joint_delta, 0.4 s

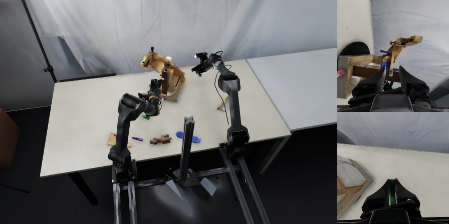R joints -3 143 -120 25 45 -28, 599 -258 79, 51 25 -82, 26 -96 -13, 11. L joints -41 114 -48 -32 -61 -83, 436 55 176, 97 -22 -4, 7 11 99, 31. Camera -560 166 1146, 62 -12 -78, -18 -98 0

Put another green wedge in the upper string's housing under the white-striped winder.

R529391629625435528489 L444430600485468437499
